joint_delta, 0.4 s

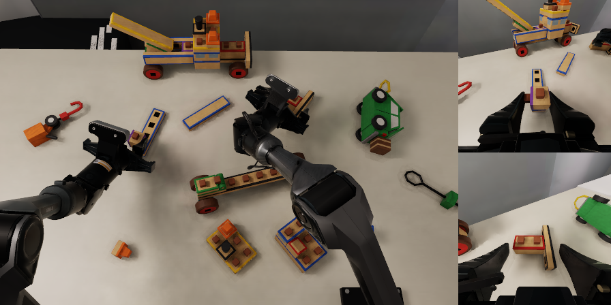R joints 34 143 -103 -70 56 115, 541 -149 43, 68 -50 -53, -60 -80 -2, 94. L joints 3 109 -39 26 -34 -13, 427 217 56, 79 -28 -54, -34 -94 -1, 42. Camera 9 5 865, 43 -1 -90, 0 -100 1

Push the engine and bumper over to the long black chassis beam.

R500503494487498508501 L500498499498497495487
